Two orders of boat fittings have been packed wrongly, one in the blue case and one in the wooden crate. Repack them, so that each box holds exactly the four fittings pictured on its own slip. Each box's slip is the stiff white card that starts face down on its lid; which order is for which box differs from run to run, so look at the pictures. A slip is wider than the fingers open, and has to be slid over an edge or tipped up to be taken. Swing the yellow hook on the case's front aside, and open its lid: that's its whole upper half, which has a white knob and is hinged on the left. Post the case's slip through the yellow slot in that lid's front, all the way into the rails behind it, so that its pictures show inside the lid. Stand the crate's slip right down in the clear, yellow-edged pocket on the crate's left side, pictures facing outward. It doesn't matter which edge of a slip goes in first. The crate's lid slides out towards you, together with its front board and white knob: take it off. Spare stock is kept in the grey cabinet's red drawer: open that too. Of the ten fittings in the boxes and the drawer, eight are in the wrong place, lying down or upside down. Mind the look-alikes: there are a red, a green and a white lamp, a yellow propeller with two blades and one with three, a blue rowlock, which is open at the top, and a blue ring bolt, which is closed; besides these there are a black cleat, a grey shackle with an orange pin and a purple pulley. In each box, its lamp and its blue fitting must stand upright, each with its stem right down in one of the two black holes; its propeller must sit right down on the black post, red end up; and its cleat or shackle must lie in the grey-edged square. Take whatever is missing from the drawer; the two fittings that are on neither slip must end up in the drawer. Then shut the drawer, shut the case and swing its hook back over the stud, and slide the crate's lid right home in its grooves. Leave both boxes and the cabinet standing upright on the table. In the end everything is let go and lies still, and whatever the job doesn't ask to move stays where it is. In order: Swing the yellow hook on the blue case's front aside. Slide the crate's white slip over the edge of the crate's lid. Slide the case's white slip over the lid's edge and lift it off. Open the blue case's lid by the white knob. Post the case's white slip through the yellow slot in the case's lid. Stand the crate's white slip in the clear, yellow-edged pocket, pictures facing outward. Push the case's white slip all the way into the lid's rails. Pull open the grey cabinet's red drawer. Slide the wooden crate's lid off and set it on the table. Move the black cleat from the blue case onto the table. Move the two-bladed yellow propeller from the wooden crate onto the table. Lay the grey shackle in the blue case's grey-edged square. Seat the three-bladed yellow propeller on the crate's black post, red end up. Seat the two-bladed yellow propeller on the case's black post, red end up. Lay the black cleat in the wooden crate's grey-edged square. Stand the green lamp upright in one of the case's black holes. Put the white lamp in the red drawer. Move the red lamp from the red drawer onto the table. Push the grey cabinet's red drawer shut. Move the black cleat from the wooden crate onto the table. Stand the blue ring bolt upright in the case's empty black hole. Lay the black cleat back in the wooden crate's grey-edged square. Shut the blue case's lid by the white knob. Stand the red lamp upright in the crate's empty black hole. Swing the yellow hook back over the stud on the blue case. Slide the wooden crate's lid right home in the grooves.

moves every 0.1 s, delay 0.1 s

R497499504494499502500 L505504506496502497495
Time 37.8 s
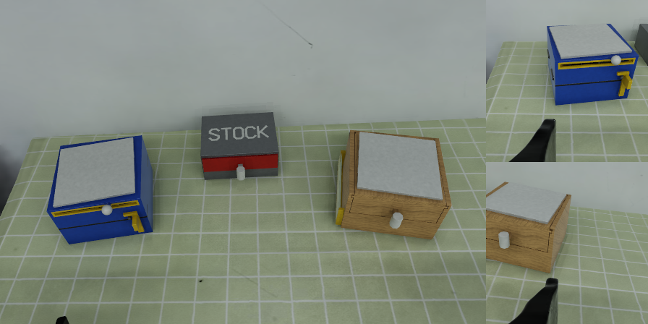C548 R585609292507525596599490495101 L440605289503528596600496498101

R494497508487498504500 L509507511492503494495
R493494511485498505495 L513508516490504492492
R492490513486498505495 L515506519490504490492
R492492513488498504495 L513503518493503492492
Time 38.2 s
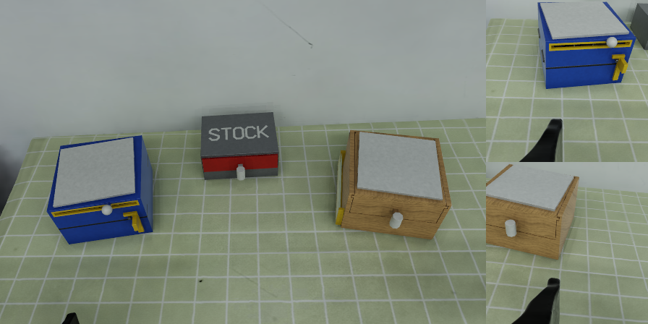C548 R583610294505539592600493498098 L442610292508539592599491495092

R492493513489498503500 L510500516495502493492
R491493518486499504495 L509500516496501494492
R489492524483499504500 L509502517495500494492
R487491532481500504494 L509503520495499494492
